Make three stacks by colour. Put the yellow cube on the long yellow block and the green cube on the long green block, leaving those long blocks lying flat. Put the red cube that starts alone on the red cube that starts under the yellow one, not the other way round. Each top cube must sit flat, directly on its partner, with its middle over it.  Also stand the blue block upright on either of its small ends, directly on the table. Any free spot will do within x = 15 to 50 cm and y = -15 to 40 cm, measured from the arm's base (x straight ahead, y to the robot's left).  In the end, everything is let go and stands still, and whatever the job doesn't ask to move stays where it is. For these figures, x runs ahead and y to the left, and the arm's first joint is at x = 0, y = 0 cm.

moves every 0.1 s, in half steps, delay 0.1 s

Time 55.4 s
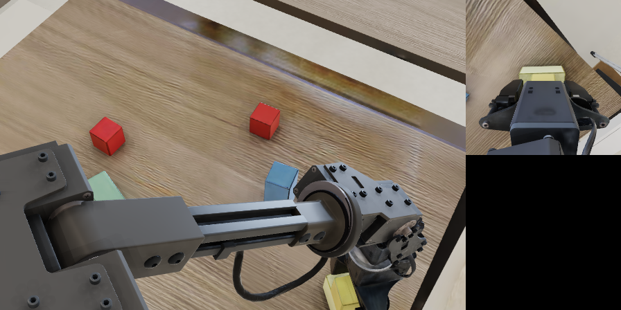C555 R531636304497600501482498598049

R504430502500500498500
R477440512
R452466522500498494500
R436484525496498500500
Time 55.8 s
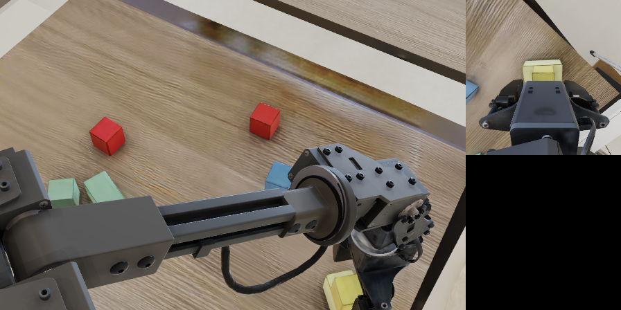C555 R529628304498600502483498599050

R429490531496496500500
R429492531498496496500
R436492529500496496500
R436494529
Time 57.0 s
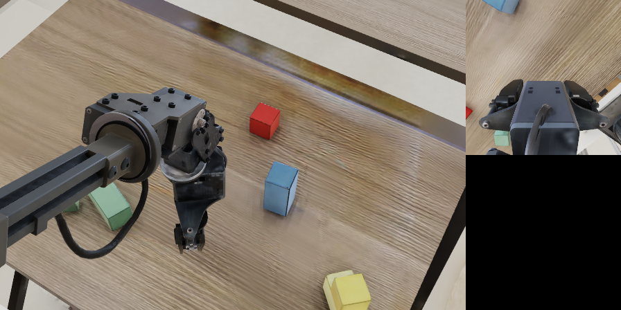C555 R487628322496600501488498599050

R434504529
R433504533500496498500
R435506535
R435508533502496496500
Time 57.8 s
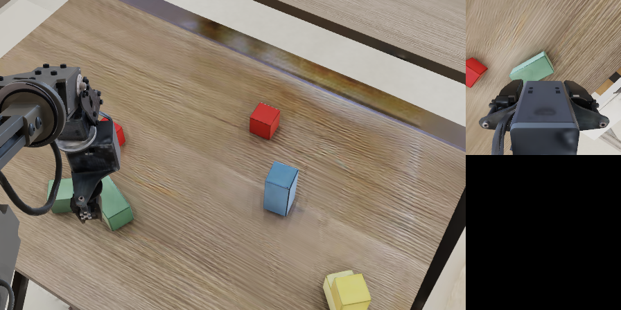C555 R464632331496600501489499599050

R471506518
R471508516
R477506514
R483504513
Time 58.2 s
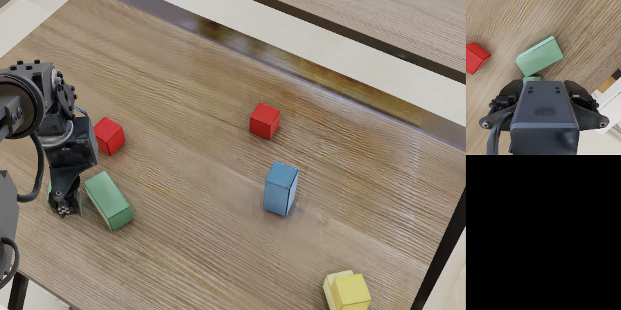C555 R458633334496600500489500599050

R487502513502498496500
R489500513
R489502511
R487502511
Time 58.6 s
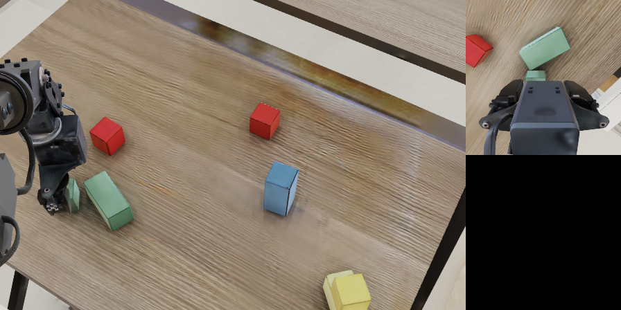C555 R455634335496600500489500599050

R489502511
R495498510
R502498506
R502496506
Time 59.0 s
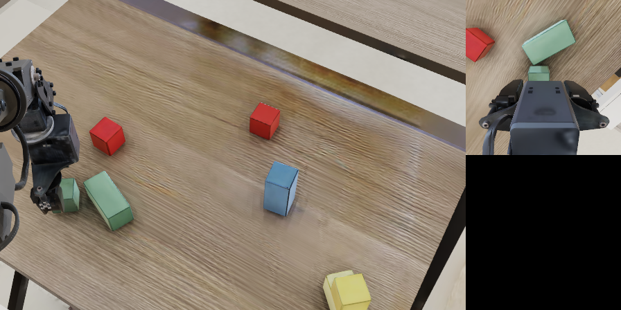C555 R453635336496600500489500599050

R502496506
R504498504
R504498504
hold
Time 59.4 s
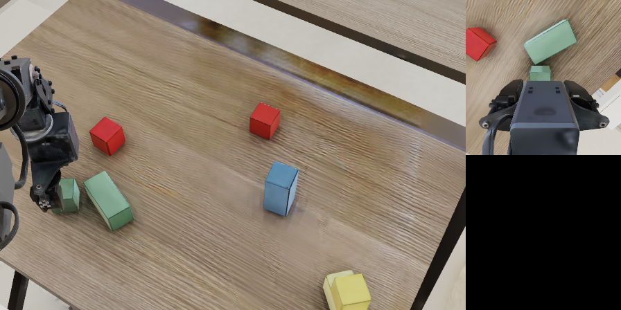C555 R453635336497600500488499599050

hold
hold
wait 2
R500514498
R500526498
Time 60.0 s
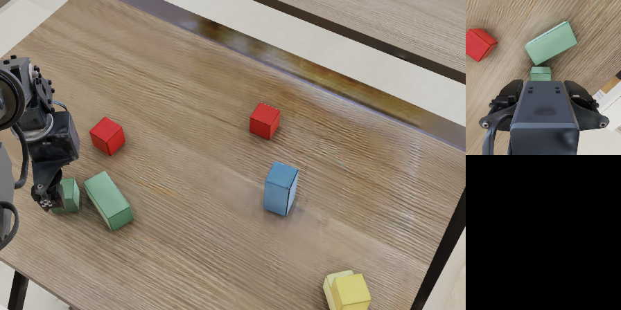C555 R453635337497600501488498599050

R500530494
R501528492
R501522492
R503520492
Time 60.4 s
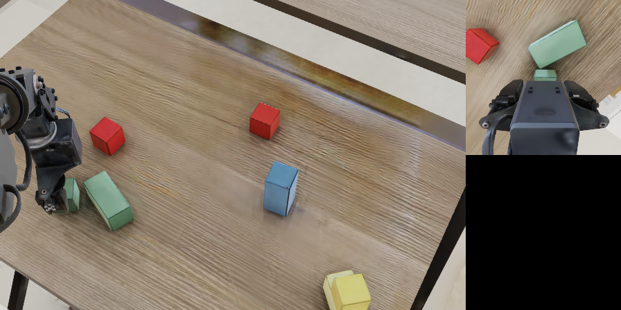C555 R453639338497600503488497599050

R501520492
R501520490
R501518490
R501512492
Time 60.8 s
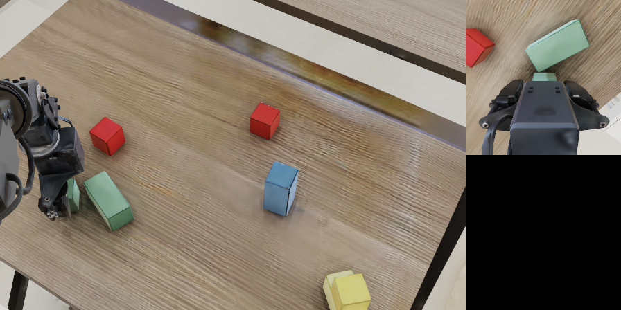C555 R453642337497600503488497599050

R502508494
R502504494
R500502494
R502504494
R502502494
R502502496
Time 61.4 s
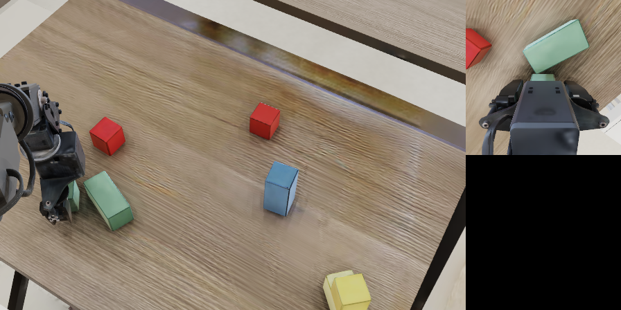C555 R453643337497600502488497599050

hold
hold
hold
R500500498498500502466
R500500500498500502466
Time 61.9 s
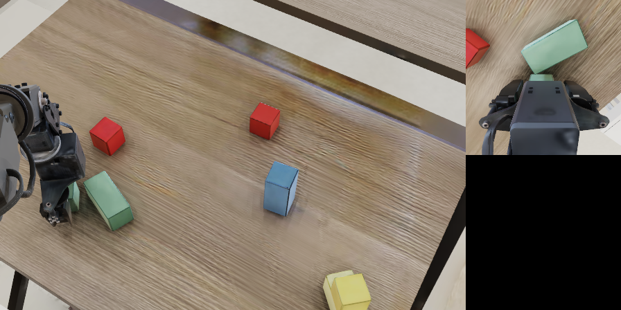C555 R453643337497600502488498599038

R498500500498500500479
R498500500500500500488
R500500500500500502488
R500500500500500500488
R498454504
R498408506502500500490
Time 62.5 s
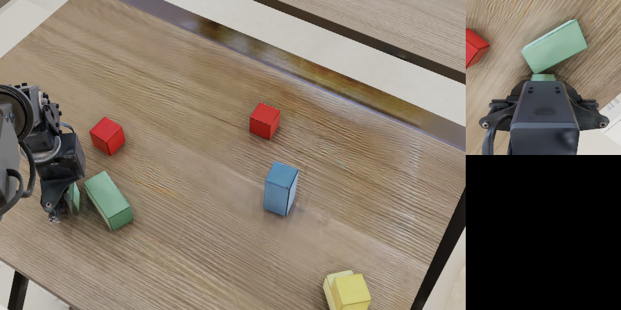C555 R453642335498600498488502599029

R497426510508500503490
R499466510510500503490
R500494502
hold
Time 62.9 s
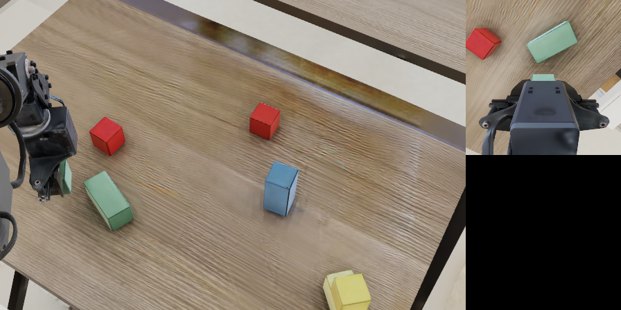C555 R453633337497600502488497599029

hold
R516496495498486500490
R535496489496472500490
R541492489496470500490
R543488493500472500490
R539488493500470500490
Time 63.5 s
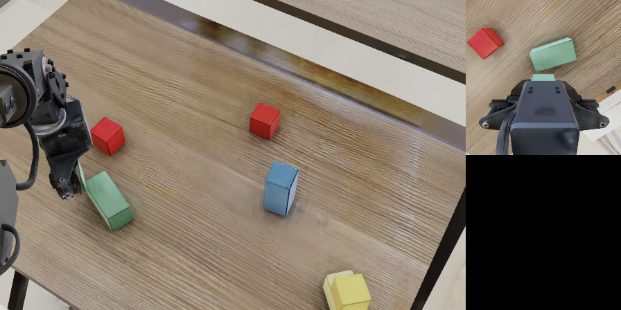C555 R458632336497600501467498594029

R539490493498470500490
R537500495498472500490
R530510496500478500490
R518510497500488500490
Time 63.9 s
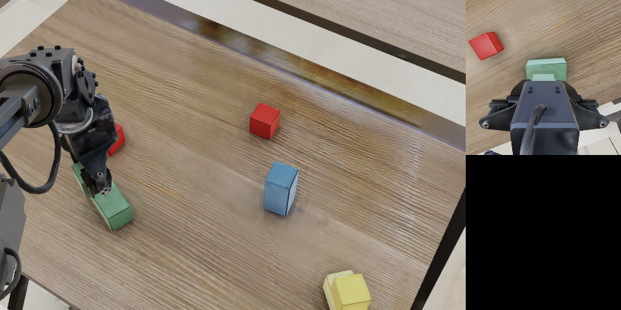C555 R464631335497600500446499584029

R510514499
R504514500
R502518498
R502518498
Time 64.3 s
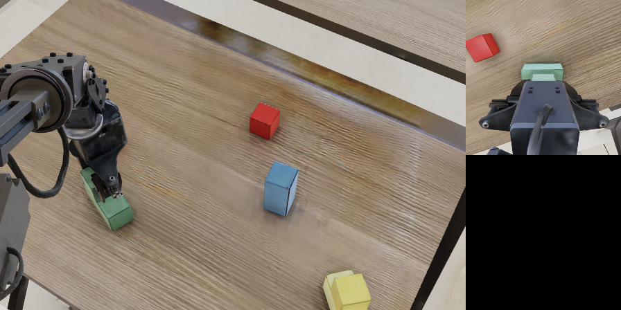C555 R466632335497600500443499582029

R502518498
R502516498
R502510498
R502506498
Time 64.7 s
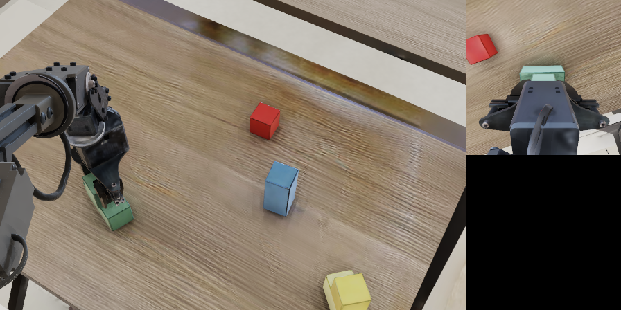C555 R466635335497600500443499582029

R502504498
R502504498
hold
hold
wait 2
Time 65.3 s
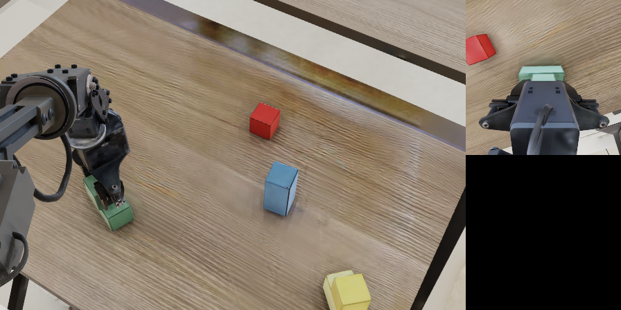C555 R466636334497600500443499582029

hold
R500500500500498500523
R500500500500498500523
R500498500500500500516
hold
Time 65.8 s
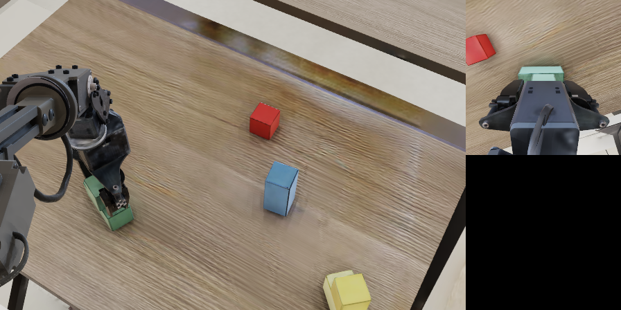C555 R466636334497600500443499582049

R500464502
R502430504
R497436518504494500500
R490454527504486500500
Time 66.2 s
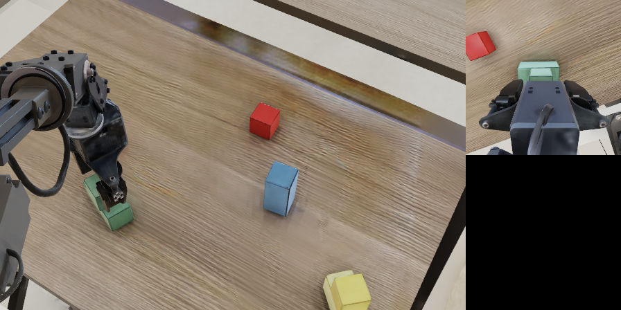C555 R466628335497600499442499581049

R486478545500478500500
R487488565500472500500
R486510571500472500500
R485522561500476500500
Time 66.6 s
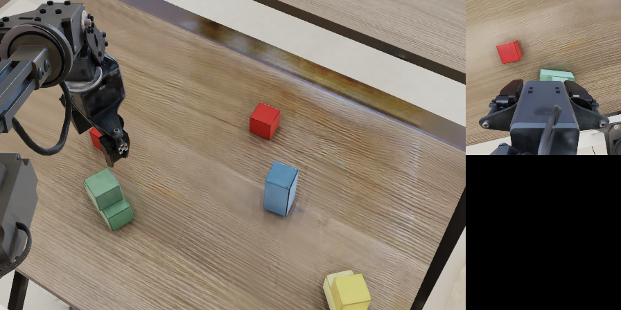C555 R466625344497600500432498573049

R486524549498480500500
R490514529500488500500
R490514521500490502500
R488516519500488502500
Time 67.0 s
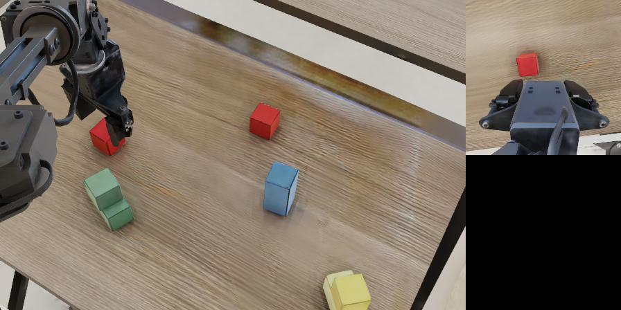C555 R465629352497600499424499565049

R488518521500490502500
R487514517502492502500
R489512515502492502500
R489508515502492502500
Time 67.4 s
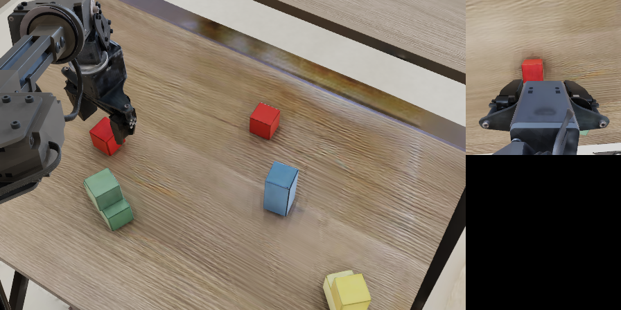C555 R465632354498600498420499560049

R489510515500492502500
R489510513500494502500
R487508511502496502500
R487502509
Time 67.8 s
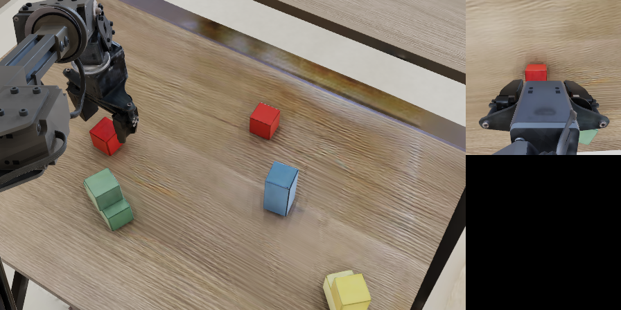C555 R465634356498600498418499558049

R489498507
R490496505
R490498503
R490498503
R492496503
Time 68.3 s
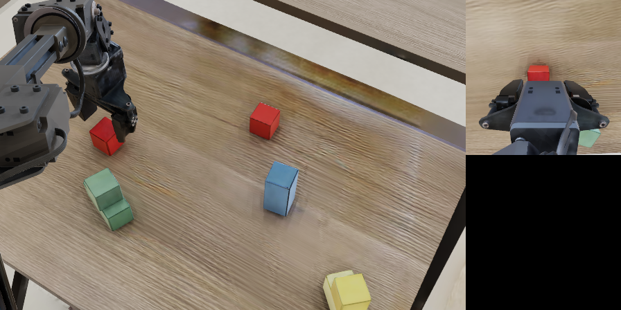C555 R464635357498600498418499557049

R496498504
hold
hold
hold
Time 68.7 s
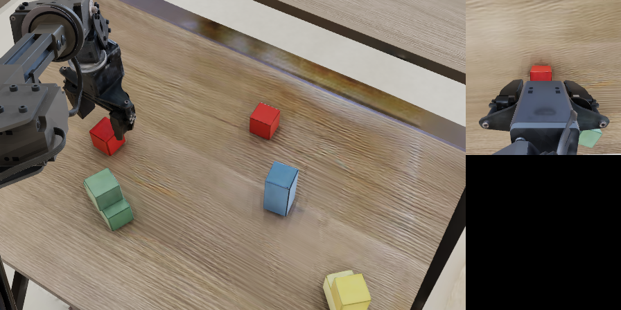C555 R464634357497600499417499556049

hold
R498514498
R500526496
R498530494498498500500
R499528492
R499526492
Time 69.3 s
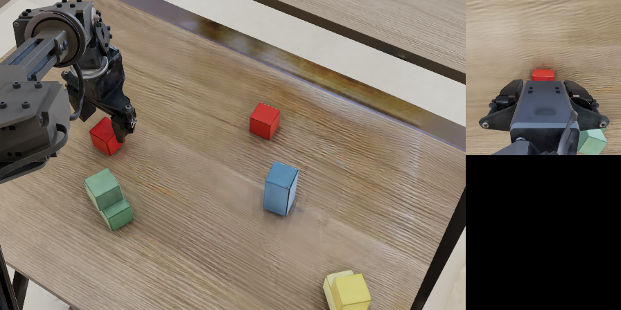C555 R463637358497600500417497556049

R500522494496500502500
R500518494
R500518494
R500518494
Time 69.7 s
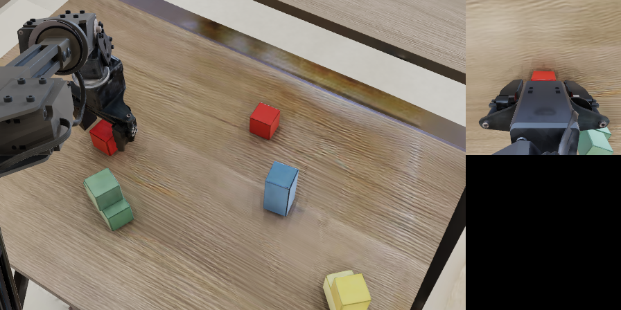C555 R463641358497600500417497555049

R500514496
R502510494
R502504494
R500502496
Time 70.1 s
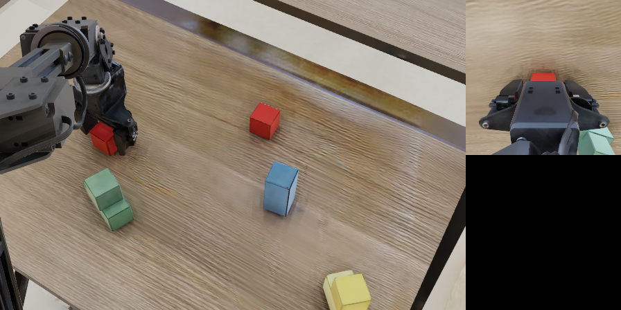C555 R463643358497600499417498555049

R500502496
R500502496
hold
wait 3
R502500500500500498466
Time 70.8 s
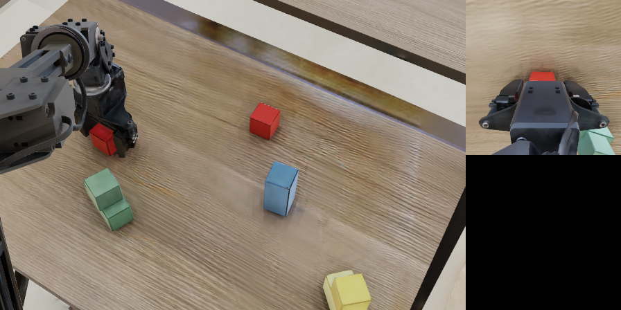C555 R463643357497600498417498555049

R502500500500500500466
R502500500500500500479
R502500500500500500487
R500500500500500500488
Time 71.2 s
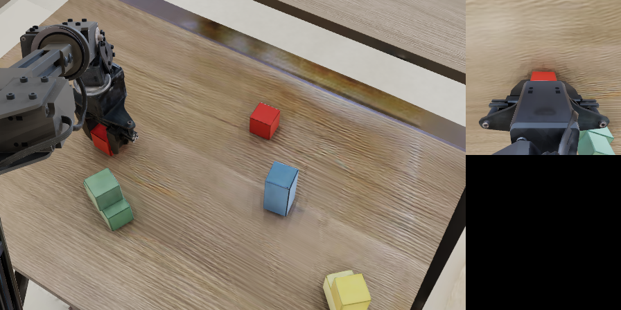C555 R463643357497600499417498555029

R502500500500500500488
R500454502
R500406504502500500490
R500426506
R501462510508500499490
R500492502
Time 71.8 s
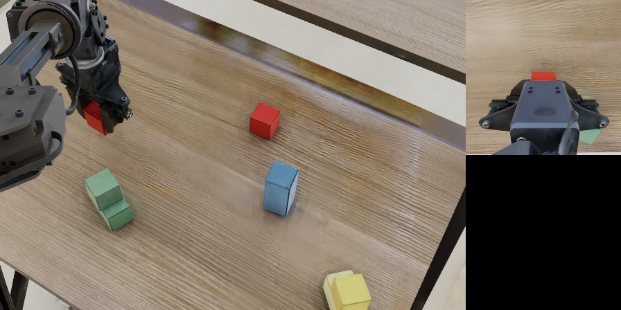C555 R463632357496600500417497555029

hold
hold
hold
hold
hold
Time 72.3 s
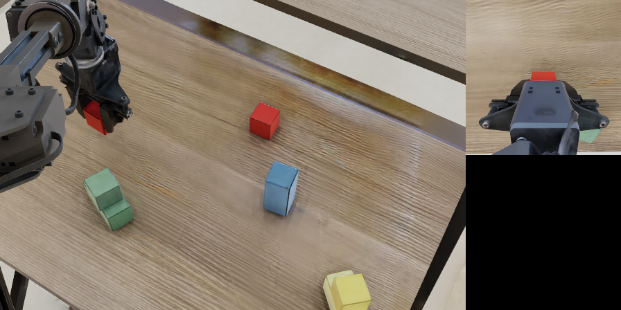C555 R463632357496600500417497555029

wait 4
R532500504
R562496507498498500490
R578496508498498500490
R560502505
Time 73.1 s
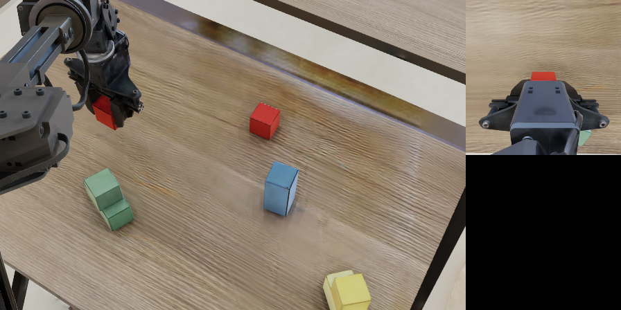C555 R468631358497600499415497552029

R558500505500502500490
R566496507500496500490
R572494508
R584494507498500500490
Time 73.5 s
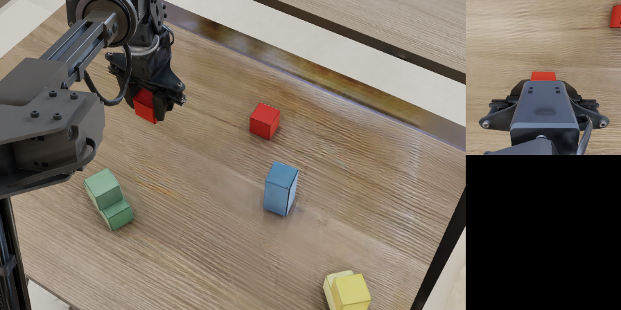C555 R481630360497600500414498550029

R582496506498498502490
R580498506
R580500504500500500490
R578502506500498500490
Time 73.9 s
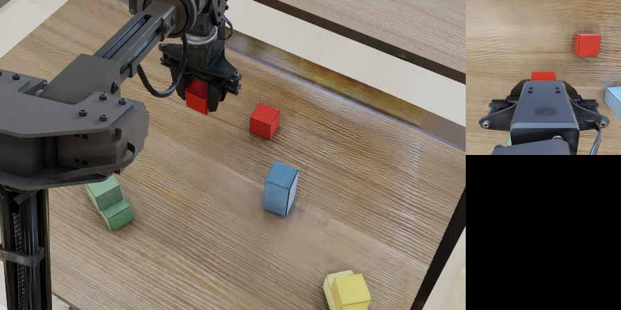C555 R494628362497600499412498548029

R574504506
R550506502
R540512499498500502490
R536516501
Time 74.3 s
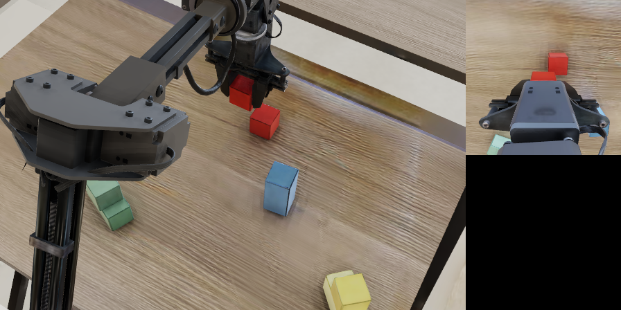C555 R506628363497600499412498547029

R534518503500498500490
R528514498
R514514499
R508518499
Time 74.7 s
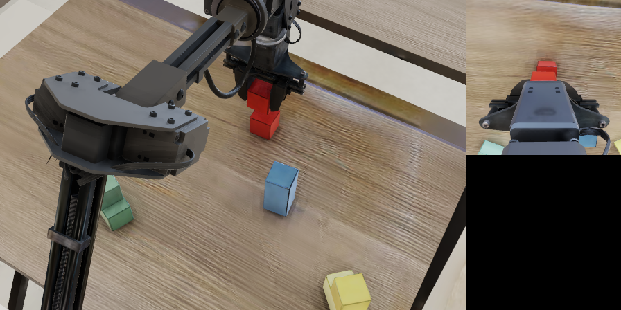C555 R511631363497600498411498545029

R504520498
R502520498
R504520498
R502520496
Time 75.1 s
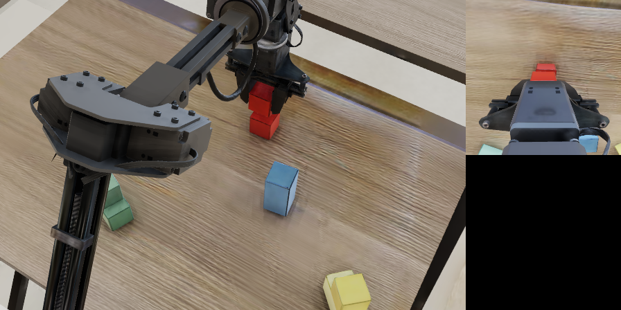C555 R511633364497600498411498545029

R502520496
R502512496
R504506496
R502506498
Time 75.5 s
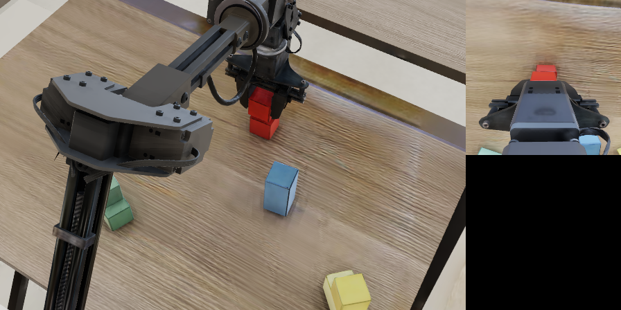C555 R511635364497600498411498545029

R504506496
R504506496
R502504498
hold
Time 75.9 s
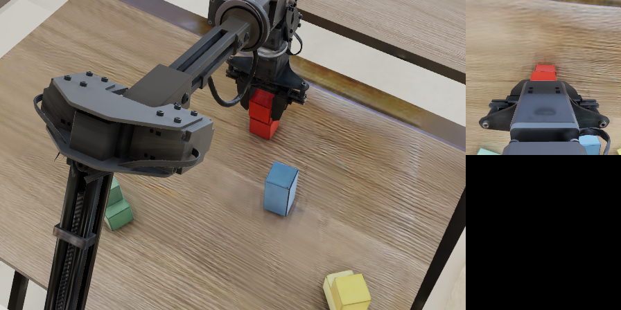C555 R512635363497600498411498545029

hold
hold
R500500500500500500522
R500500500500500500522
R500500500500500500516
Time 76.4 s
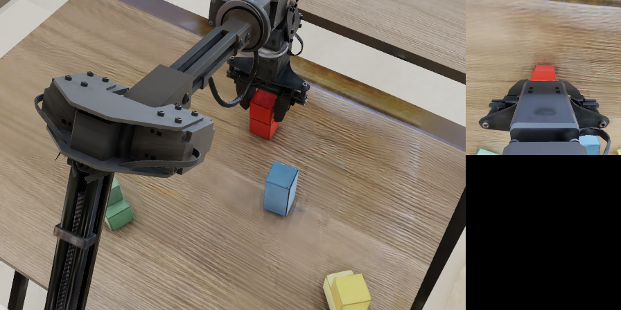C555 R512635363497600498411498545047

R500498500
R502464500
R500430502
R502408502
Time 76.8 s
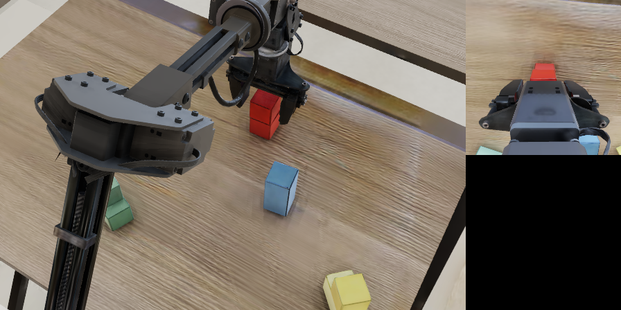C555 R511633363496600496411498545049

R502398504
R502436502
R502472502
R500492498
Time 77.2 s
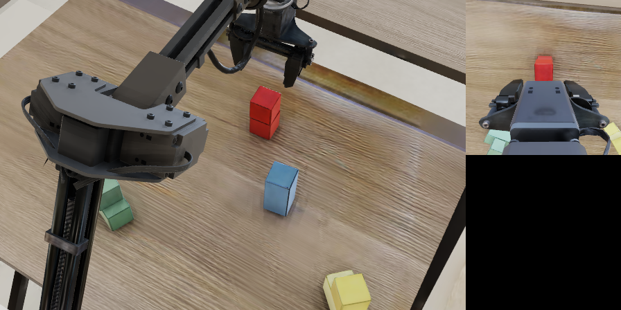C555 R512619364497600498411498545049

R500494500
R500494500
R500494500
R500496500
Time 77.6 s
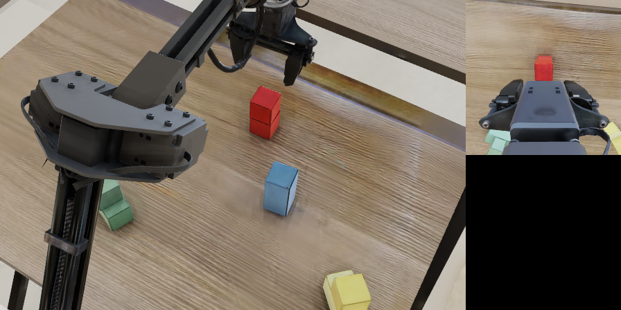C555 R512618364497600498411498545049

hold
hold
hold
hold
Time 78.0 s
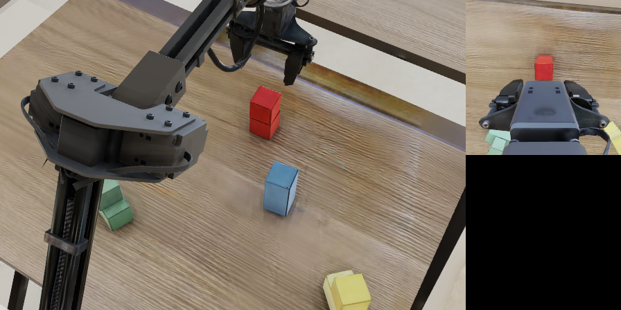C555 R512618364497600498411498545049

hold
hold
hold
hold
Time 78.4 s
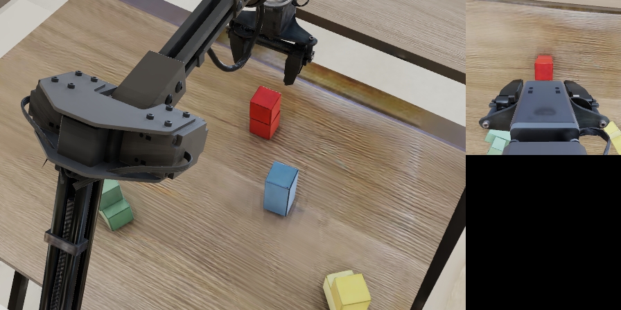C555 R512618364497600498411498545049

hold
hold
hold
hold
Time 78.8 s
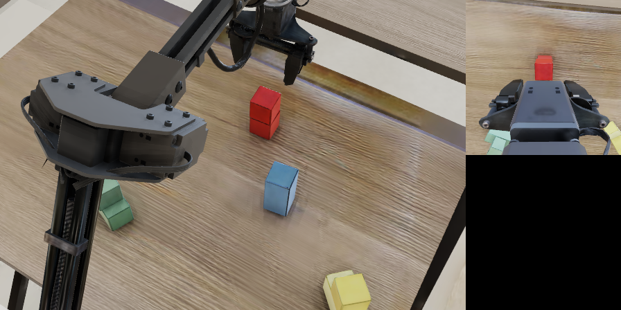C555 R512618364497600498411498545049

done
